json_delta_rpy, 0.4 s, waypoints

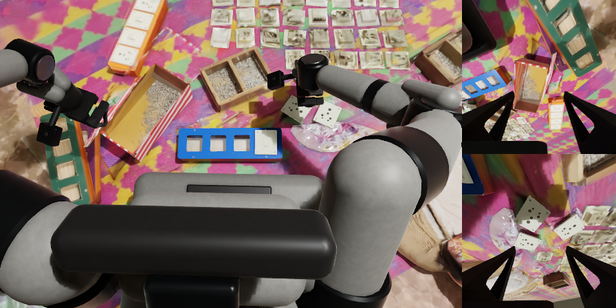R 455 -219 116, 9 -17 -98, 100 4 8, 89. L 314 347 240, 0 0 -100, 35 94 0, 89. Camera -10 -31 986, 30 3 -95, 2 -100 -3

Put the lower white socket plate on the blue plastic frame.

{"right": {"position": {"x": -25.0, "y": -65.7, "z": -30.9}, "rotation": {"roll": 9.4, "pitch": 4.0, "yaw": -26.5}, "grip": 1.00}, "left": {"position": {"x": 0.1, "y": -0.2, "z": 0.0}, "grip": 1.00}}
